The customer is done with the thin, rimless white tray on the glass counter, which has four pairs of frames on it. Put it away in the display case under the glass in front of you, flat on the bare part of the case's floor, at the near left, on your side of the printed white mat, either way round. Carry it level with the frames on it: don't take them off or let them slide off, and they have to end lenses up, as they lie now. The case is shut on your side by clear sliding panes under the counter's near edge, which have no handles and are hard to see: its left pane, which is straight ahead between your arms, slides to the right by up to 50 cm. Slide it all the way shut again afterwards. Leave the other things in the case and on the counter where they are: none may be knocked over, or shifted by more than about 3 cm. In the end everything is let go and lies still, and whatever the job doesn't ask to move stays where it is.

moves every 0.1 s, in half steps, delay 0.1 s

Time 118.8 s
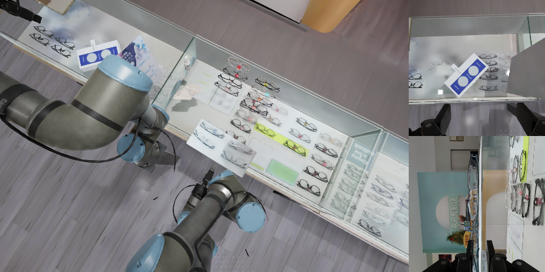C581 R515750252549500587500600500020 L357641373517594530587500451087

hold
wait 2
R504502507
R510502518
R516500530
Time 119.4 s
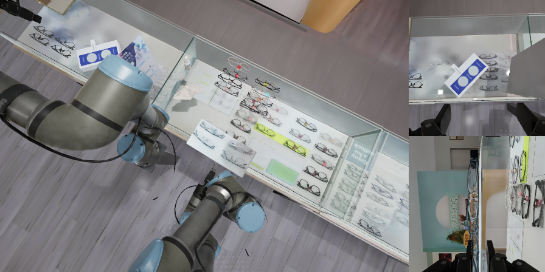C581 R515750253549500587500600500020 L357641373517594530587500451087

R518500533
R517500532
R515500528
R510500518500500500480
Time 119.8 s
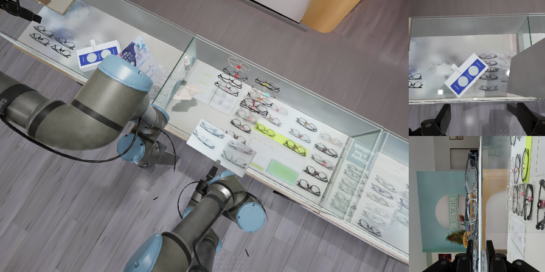C581 R518750258549500587500600500020 L357641373517594530587500451087

R505500509500500500480
R501500502500500500481
hold
hold
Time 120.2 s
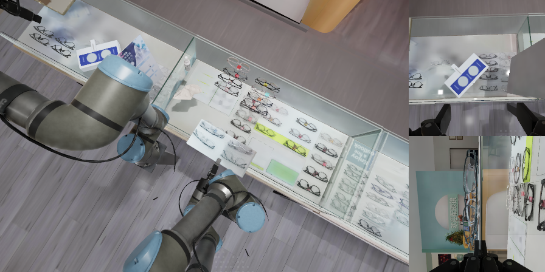C581 R519750260549500587500600500002 L357641373517594530587500451087

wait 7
R494488494504500498498
R487476489505500497498
R465474469
R446482454
R430488442
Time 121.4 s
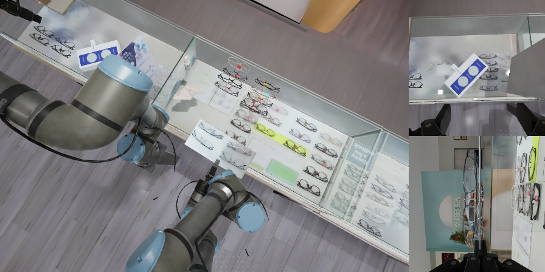C581 R515746257549497587501600503002 L357641373517594530587500451087

R428488439
R425486436
R424486434
R428486439
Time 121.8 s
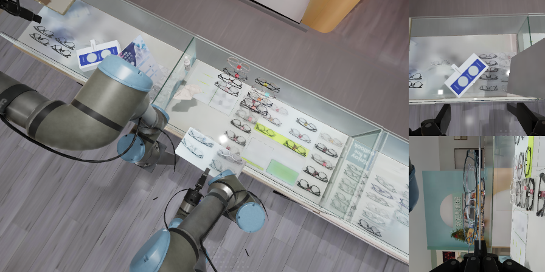C581 R500744244549497587501600503002 L357641373517594530587500451087

R432488441
R446490454
R458492464
R481496481
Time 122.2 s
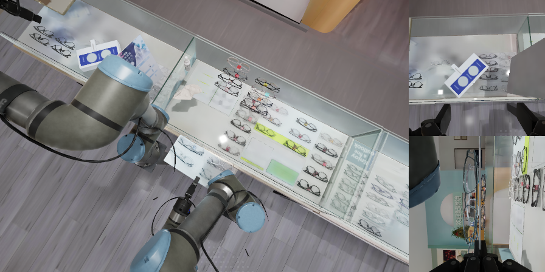C581 R491742236549497587501600502002 L357641373517594530587500451087

R490498490
hold
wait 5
R499518498500502500498
R498536496500504500498
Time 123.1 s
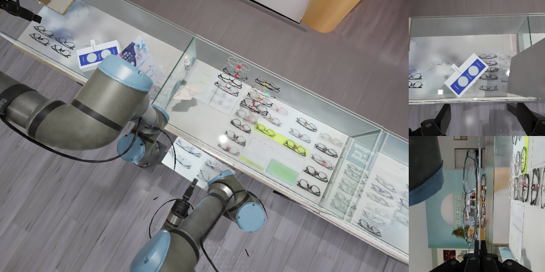C581 R489742234549497587501600502002 L357641373517594530587500451087

R497568495500508500498
R496584493500510500498
R493602492500512500498
R493606492500512500498
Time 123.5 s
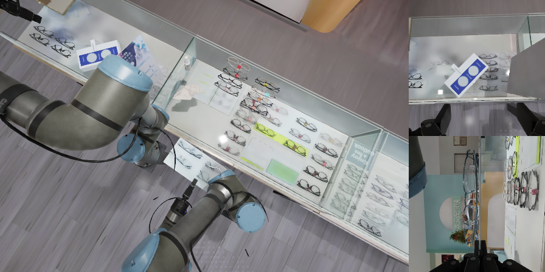C581 R488756233554498584501600502002 L357641373517594530587500451087

R491612496499514498498
R491610500499516498498
R482600521500524500498
R474588539500530500498
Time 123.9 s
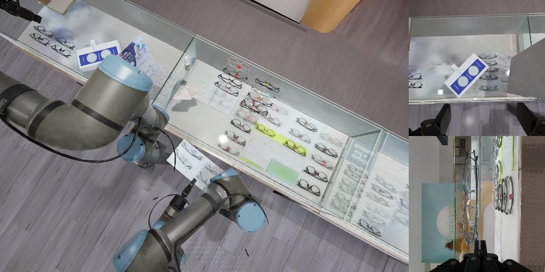C581 R486774233561498579502600502002 L357641373517594530587500451087

R466568559500534500498
R466556564500536500498
R461542571500530500498
R455538572500524500498
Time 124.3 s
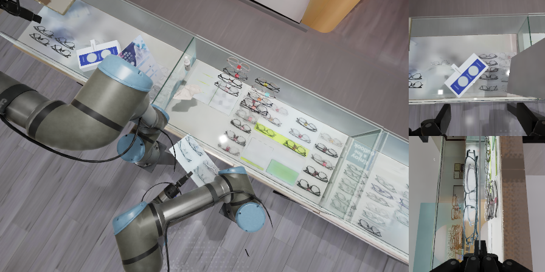C581 R479787245578498563502600501002 L357641373517594530587500451087

R448522571500506500498
R442512570500496500498
R441504568502484499498
R441504568500482500498
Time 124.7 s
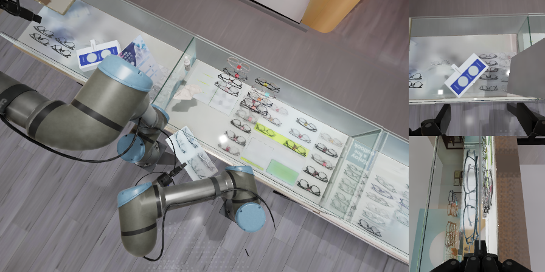C581 R468790258578498563502600501002 L357641373517594530587500451087

R455502560500478500498
R465500553500476500498
R479500550500472500498
R486500553500472500498
